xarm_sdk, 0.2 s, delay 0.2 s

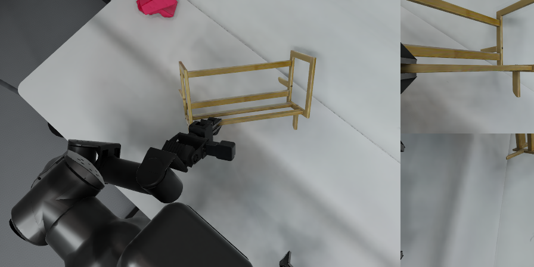R 246 -330 144, 77 22 -60, 27 -96 -1, 107. L 377 156 211, 77 0 -64, -54 -55 -64, 11. Camera 174 48 1052, 17 15 -98, 66 -75 0
right.set_servo_cartesian([246.3, -330.1, 143.9, -179.2, -53.5, 15.0])
right.set_gripper_position(850)
left.set_servo_cartesian([377.5, 156.2, 211.1, -135.2, -25.1, -67.2])
left.set_gripper_position(91)

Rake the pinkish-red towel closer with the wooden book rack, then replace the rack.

left.set_servo_cartesian([383.2, 206.9, 222.6, -134.5, -24.8, -58.9])
left.set_gripper_position(0)
